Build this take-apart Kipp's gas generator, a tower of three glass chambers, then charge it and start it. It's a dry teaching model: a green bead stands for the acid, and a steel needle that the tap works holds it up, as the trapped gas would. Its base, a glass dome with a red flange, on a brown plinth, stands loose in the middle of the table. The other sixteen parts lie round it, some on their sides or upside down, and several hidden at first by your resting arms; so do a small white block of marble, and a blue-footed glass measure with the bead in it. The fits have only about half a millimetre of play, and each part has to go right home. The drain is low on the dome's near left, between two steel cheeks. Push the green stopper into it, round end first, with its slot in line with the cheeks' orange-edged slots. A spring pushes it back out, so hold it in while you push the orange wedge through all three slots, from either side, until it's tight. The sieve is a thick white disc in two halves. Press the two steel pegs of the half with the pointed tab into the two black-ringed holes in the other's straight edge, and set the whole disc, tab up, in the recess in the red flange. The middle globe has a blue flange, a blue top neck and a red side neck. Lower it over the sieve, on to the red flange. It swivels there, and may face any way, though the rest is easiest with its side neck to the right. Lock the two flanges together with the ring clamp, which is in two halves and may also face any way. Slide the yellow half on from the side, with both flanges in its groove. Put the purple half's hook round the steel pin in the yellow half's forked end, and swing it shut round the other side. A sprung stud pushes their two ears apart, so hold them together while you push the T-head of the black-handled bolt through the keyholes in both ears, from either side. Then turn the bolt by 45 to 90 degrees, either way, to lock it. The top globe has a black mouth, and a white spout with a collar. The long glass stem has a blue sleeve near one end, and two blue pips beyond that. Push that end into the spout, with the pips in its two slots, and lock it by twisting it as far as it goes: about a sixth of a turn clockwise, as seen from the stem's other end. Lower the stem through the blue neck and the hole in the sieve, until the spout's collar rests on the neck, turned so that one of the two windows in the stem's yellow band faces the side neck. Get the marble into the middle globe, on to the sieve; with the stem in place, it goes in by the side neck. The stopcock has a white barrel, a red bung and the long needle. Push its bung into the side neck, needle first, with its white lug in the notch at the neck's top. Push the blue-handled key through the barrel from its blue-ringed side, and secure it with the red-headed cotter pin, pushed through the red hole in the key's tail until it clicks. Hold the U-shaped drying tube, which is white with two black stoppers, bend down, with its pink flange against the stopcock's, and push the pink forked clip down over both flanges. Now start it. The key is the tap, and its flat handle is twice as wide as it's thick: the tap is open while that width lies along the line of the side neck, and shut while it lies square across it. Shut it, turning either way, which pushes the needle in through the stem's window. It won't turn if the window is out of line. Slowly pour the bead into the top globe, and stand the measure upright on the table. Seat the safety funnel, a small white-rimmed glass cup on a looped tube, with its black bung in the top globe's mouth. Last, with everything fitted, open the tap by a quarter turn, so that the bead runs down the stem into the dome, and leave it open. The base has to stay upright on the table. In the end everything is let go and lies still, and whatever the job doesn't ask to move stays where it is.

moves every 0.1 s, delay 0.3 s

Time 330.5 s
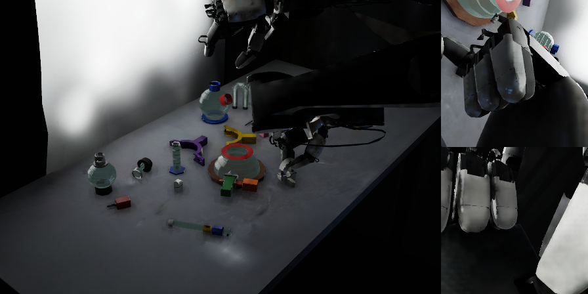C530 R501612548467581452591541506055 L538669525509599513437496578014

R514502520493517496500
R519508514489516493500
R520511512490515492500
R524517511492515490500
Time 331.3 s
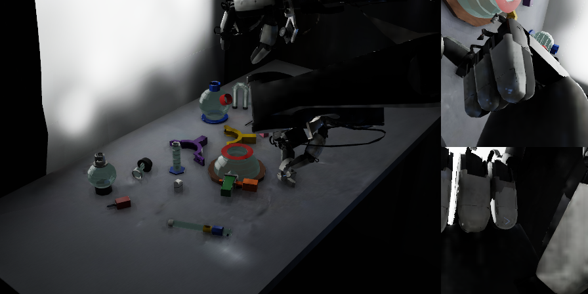C530 R513617559457576452588524459055 L538669525509599513437496578014

R520515500496506491500
R521516499496505490500
R526520496496505488500
R523517495496505490500
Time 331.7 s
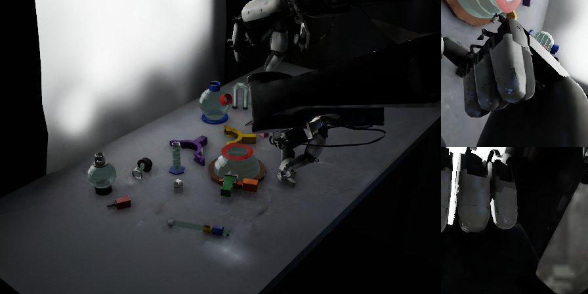C530 R520623560462578450586510450055 L538669525509599513437496578014

R525517495496504489500
R528519493496503487500
R525518493496503488500
R526517492496502488500
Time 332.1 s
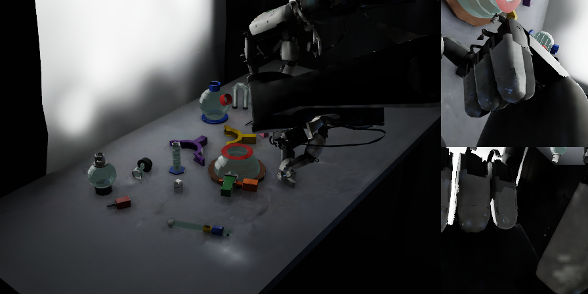C530 R529630558470580448584496446055 L538669525509599513437496578014

R529518490496502487500
R527517491496502488500
R528517490496501488500
R529518488495501488500
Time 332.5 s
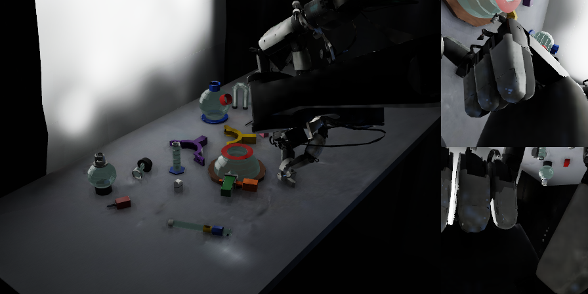C530 R539637555483581444580478444055 L538669525509599513437496578014

R528518488496501488500
R527520488496500488500
R526521486496500489500
R524521486496500490500
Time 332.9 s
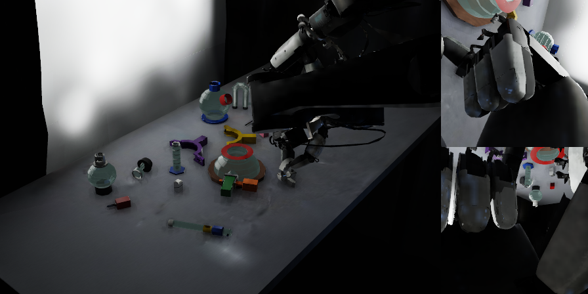C530 R549644550494579439574463445055 L538669525509599513437496578014

R516514490498499493500
R511513493498500495500
R508514493498500496500
R508514494499500496500
